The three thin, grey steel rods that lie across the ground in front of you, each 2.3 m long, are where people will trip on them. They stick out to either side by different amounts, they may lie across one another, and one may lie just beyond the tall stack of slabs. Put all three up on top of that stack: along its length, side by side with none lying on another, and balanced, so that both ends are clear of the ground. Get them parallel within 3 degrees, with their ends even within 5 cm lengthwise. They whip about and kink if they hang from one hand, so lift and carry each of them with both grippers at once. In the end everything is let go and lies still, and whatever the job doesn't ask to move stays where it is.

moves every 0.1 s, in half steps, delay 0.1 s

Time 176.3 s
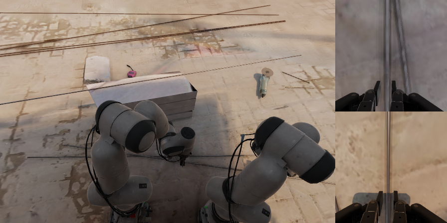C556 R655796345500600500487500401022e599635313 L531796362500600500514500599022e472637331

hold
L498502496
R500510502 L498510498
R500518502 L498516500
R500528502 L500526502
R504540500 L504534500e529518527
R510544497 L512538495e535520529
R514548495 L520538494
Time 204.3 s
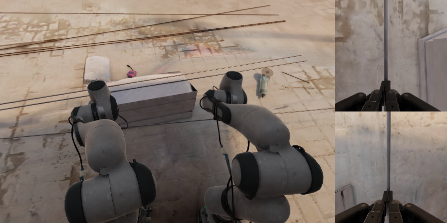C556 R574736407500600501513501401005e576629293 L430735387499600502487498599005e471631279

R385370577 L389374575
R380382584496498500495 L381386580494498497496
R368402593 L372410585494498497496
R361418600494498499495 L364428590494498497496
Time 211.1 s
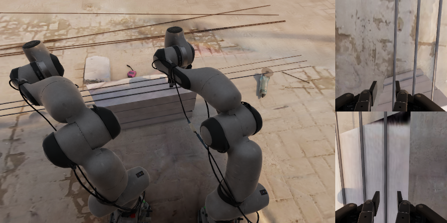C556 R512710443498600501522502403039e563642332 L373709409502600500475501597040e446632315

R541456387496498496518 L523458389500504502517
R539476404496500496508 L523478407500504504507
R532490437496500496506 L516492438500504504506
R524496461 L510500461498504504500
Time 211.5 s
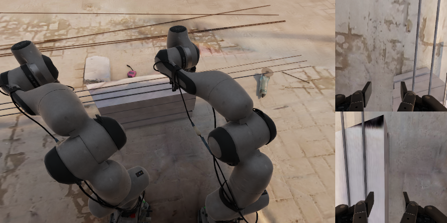C556 R516706431499600500523500403052e565636322 L377704398502600500475500597052e451630307

R518500480 L501504474498506504500
R515500490 L498504482498506504500
R512498495 L496502484500504504500
R512494497 L494500484500504504500
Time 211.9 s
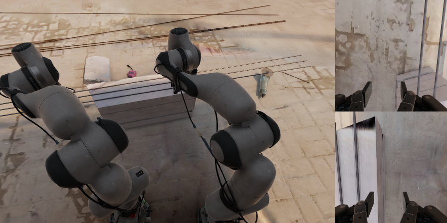C556 R517707429500600499523499403052e566635319 L377705397502600499476501597052e453629305

R508494495 L495498488
R506494495 L495496490
R501496494 L498498496
R499498494
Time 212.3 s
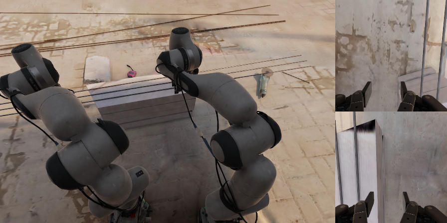C556 R518706429500600500523500403052e566635319 L377704395501600499477501597052e453629304

R498500496
L498502504
L498502504
hold
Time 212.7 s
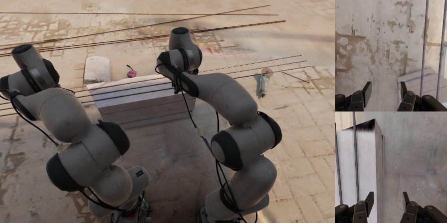C556 R517706429499600500523500403052e566635319 L377705395500600500477500597052e454629303

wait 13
L498498502
L498496502
L498496502
hold
hold
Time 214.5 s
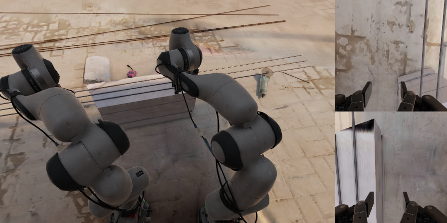C556 R518706429500600499523499403052e566635319 L376705395500600500477500597052e453629303

hold
hold
hold
hold
hold
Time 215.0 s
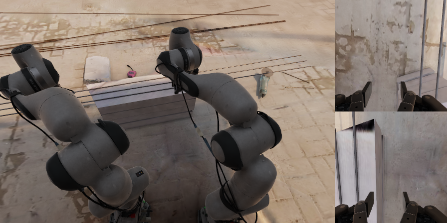C556 R517706429500600499523499403052e566635319 L376705396500600500477500597052e453629304

hold
hold
hold
hold
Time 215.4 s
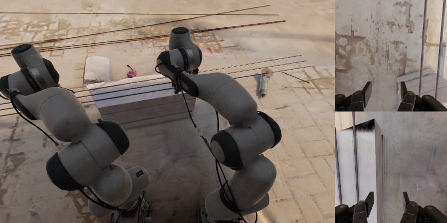C556 R517706429500600499523499403052e566635319 L376705396500600500477500597052e453629304

done
